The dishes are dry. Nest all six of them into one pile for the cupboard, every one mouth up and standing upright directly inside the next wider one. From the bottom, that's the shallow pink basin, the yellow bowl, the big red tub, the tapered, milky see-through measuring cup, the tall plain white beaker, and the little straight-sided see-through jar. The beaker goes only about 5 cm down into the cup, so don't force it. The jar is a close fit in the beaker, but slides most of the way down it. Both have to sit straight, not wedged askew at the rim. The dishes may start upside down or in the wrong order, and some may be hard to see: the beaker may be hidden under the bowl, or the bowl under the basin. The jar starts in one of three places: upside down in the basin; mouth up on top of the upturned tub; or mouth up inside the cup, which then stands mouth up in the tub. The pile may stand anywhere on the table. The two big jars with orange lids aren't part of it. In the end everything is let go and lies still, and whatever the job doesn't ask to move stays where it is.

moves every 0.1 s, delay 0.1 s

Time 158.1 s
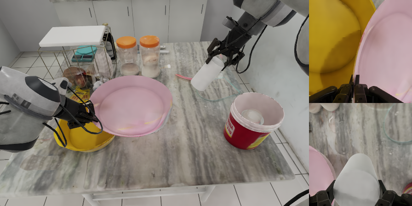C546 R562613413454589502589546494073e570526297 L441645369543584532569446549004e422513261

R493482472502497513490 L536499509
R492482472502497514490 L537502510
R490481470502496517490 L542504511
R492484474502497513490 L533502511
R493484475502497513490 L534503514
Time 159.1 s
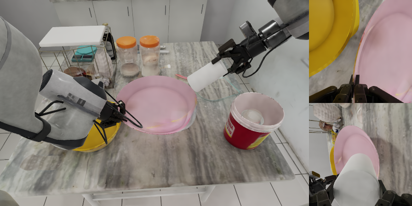C546 R561607400426567503567574495073e575523291 L469650372544584531567446551004e435514272

R491482477503498517490 L542509519503501500496
R494485480503498513490 L533507518503502500496
R495486481503498514490 L534511518
R494485482503498515490 L534515518
R493484481503497517490 L539518519
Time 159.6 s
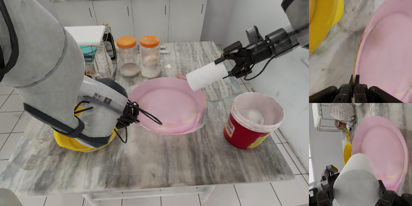C546 R560605396416554504554584496073e577523290 L480654375544584531567446551004e445516278

R496487485503497513490 L531514517
R497489486503498515490 L524520516
R497490488503498517490 L516522515
R496491489503498518490 L512522514502501498496
R498493491502497514490 L511516513502501498496
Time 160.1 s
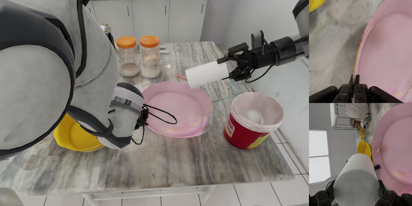C546 R558601391407537505537593497073e580524290 L489664376543585532568447551004e456520285

R499494492503497515490 L510513513502501497496
R498492493503497515490 L509510513503502497496
R498491494503498515490 L508508512503502496496
R499492494503498514490 L507506511503502496496
R499492495503498511490 L507503511502501496496
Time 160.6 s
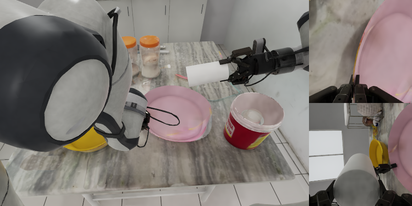C546 R558601389403523505523597497073e583526293 L489670377542585532568447551004e461524289

R499491495503498513490 L507502512502501496496
R499490495503498515490 L507502512502501496496
R499490495504498517490 L505504511503502497496
R499492495504498516490 L504505510502502497496
R500494496503498512490 L504503510502502497496
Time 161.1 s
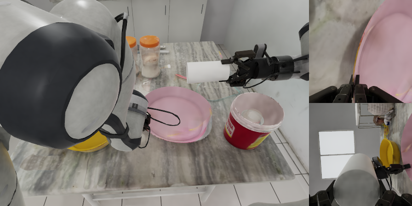C546 R558600389401509505509600498073e586529295 L490673377542585532568447551004e463525291

R499493497503498508490 L504502510502501497496
R499491497503497505490 L504500510502501497496
R499489497503497503490 L503499509502501497496
R499489498503497503490 L503499509502501497496
R500491499502498502490 L503499509502501497496
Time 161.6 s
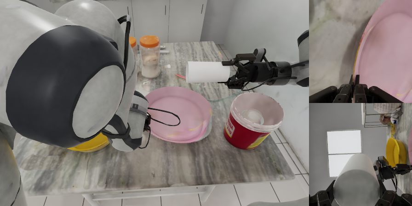C546 R557600388400501505501600499073e588531297 L490674378543585532568447551004e464526292

R501494500 L503499508502501497496
R502498500 L502499507
L502499504
L502499501
R500502500 L502499499
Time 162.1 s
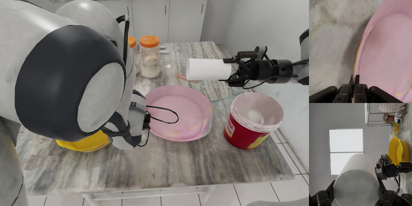C546 R558598388400500504500600500073e589531297 L491674380545583533567444549004e463526293

R500502500 L501499499
R500502500
hold
hold
hold
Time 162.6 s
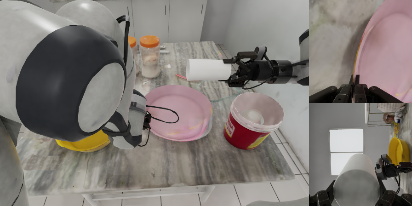C546 R558598388400500504500600500073e589532297 L491674380545583533567444549004e463526293

hold
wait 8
L500499499500500500536
L500499499500500500536
L500499499500500500536
L499499499500500501523
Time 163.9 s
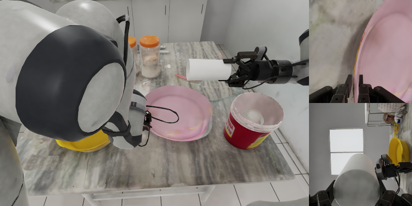C546 R558598388400500504500600500073e589532297 L491673380546583533567444549029e463526293

L499499499500500501511
hold
L498500499
L498501498
L498501498
L498501498
L499501498
L499501498
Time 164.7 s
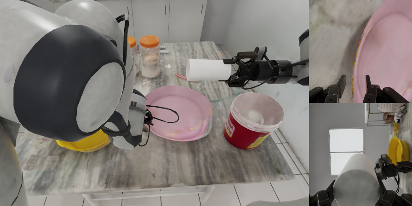C546 R558599388400500503500600500073e589532297 L491673380545583533567444549040e462525292

L488481491499502501500
L476461484499504501500
L462444480499509501500
L454433478499513501500
L452440481499514500500
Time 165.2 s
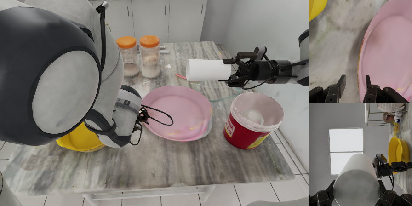C546 R558599388400500503500600500073e589532297 L482663377543586528575449542040e454521286

L453452486499513499500
L456464489499512499500
L468478493498509499500
L468485498498509500500
L465488503498510502500
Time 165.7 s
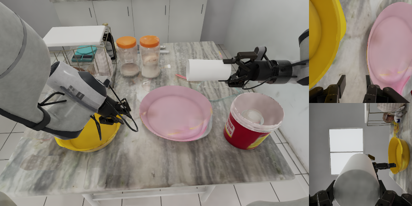C546 R558599388400500503500600500073e589532297 L466649374546586522581449530040e435514274

L458489507498511503500
L464489509498508502500
L462489514499508501510
L460491516500510502510
L454493518500512503509
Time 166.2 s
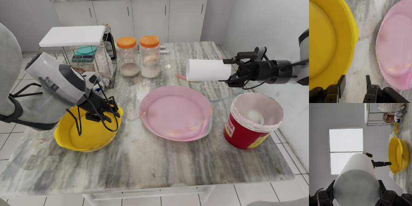C546 R558599388400500503500600500073e589532297 L455647374546587516585452521045e432514273

L459496516499510503500
L456501519498511504500
L454505520498512506500
L449508523498513507500
L456509521497511506500
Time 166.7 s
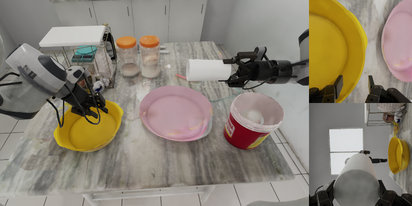C546 R558599388400500503500600500073e589532297 L441644377547588511587452509050e431514276

L455510521497511506500
L453512522497512506500
L449512523497513507500
L455511520497511506500
L454513521496512506500
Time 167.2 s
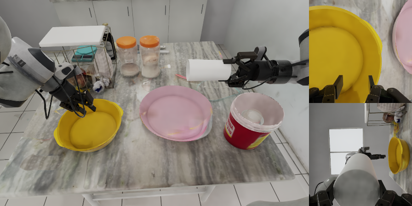C546 R558599388400500503500600500073e589532297 L425645383543590505590457496050e434518287

L453514521496513506500
L449515523496514506500
L457514520496511505500
L457516521496511505500
L457518521496512505500
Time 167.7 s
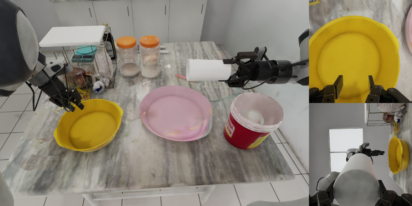C546 R558599388400500503500600500073e589532297 L411648388539592499591461485050e435524298

L455519522496514505500
L460518519496512504500
L463518518496511504500
L468518516496510503500
L472517514496509503500
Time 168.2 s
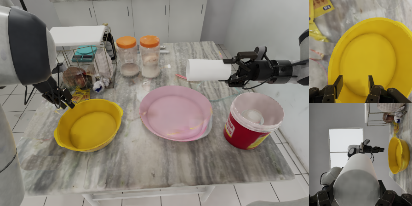C546 R558598388400500503500600500073e589532297 L398651394535594495590465473050e434530308

L475515511496508503500
L478514509496507502500
L481513507496506502500
L483512506496505501500
L484512505496505501500
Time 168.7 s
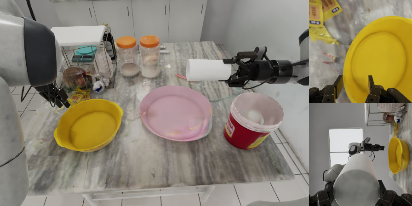C546 R558598388400500503500600500073e589532297 L392653397532594492589467468050e433535313

L485512505496505501500
L485513504496505501500
L487512503496504501500
L490512502496503501500
L492511500496502500500
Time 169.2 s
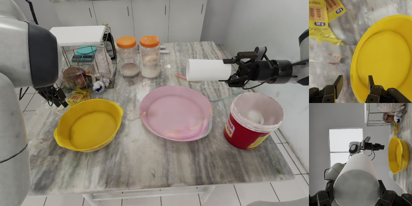C546 R558599388400500503500600500073e589532297 L390654399531595491588468465050e431537315

L494510499496502500500
L494509499496502500500
L494509499496502500500
L494509500497502500500
L495507501
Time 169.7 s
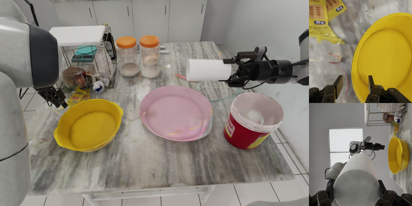C546 R558599388400500503500600500073e589532297 L388655399531594489588467465050e431538317

L497504501
hold
L501498500
L502497499
L502497498
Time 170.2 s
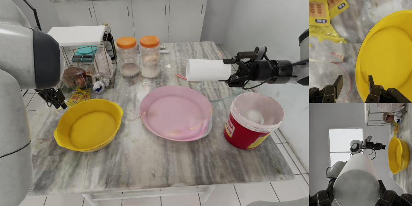C546 R558599388400500503500600500073e589532297 L387657399531594487587467464050e430540318

L502498498
L502498498
L502498498
L502498498
L502498498
L502498498
L502499498
L501500497
L501500497
L501501498
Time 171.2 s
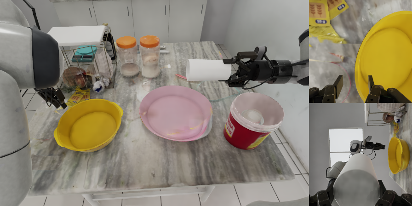C546 R558599388400500503500600500073e589532297 L387656399531594487587466464050e430540318

hold
hold
hold
hold
hold
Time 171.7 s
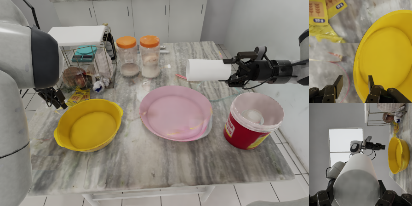C546 R558599388400500503500600500073e589532297 L388656398531594487587466464050e430540318

L499500501
L498500501
L503515499
L507529497
L509531496
L510534496
L508533498
L506530501
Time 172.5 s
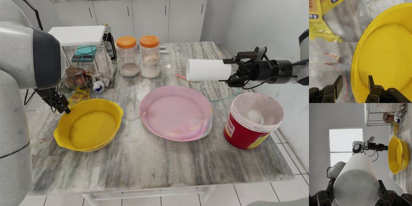C546 R558599388400500503500600500073e589532297 L391664396530594486587467464050e431540318

L506527502
L504519505
L503513506
L501508507501498498460
L501506507501498498460
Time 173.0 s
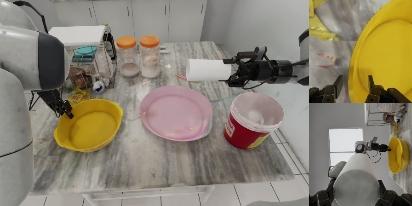C546 R558599388400500503500600500073e589532297 L392670395529595485587467463049e431542320

L501506507501498498460
L501506507502498498467
L500506506501498499483
L498505505501499499491
L497503504
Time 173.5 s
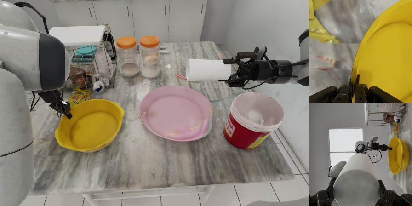C546 R558599388400500503500600500073e589532297 L393670396531594487587467464004e431542320

L498503503
L498503503
L498503502
L498503501
L499503500
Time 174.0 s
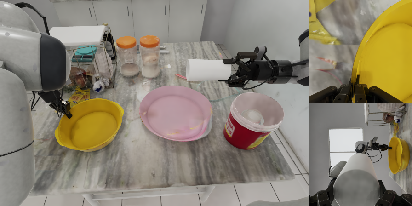C546 R558599388400500503500600500073e589532297 L393670397531594488587467464004e431542320

L499503500
L504481501
L510458502
L527443504
L544431503
L553436499
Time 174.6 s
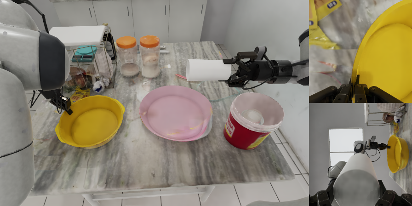C546 R558599388400500503500600500073e589532297 L395665400531594489587467463004e432541319

L554447496497499501496
L551459492497499501496
L535473487497499501496
L534478486497499501496
L536479487497499501496
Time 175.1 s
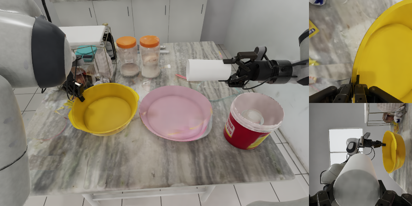C546 R558599388400500503500600500073e589532297 L413650405532594490587467463004e437534313

L543477489497499501496
L535478489497499502496
L538478490
L539479491
L544479492
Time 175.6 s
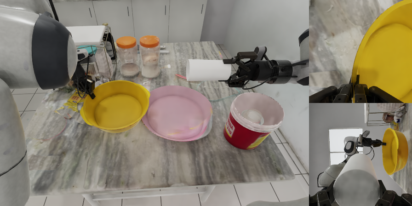C546 R558599388400500503500600500073e589532297 L428647407532594488587466464004e441533311

L534481492
L535483493
L536484496
L541484498
L533484497
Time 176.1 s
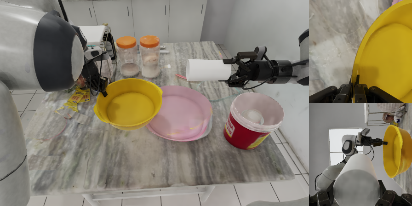C546 R558599388400500503500600500073e589532297 L443646408533594487587465464004e444532309

L535485499
L536486500
L541488501
L532489500
L534492502
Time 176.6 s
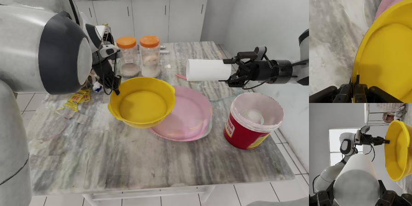C546 R558599388400500503500600500073e589532297 L458645410533594487586465464004e448532309

L536495503
L541497506
L533497505
L535501506
L537503507
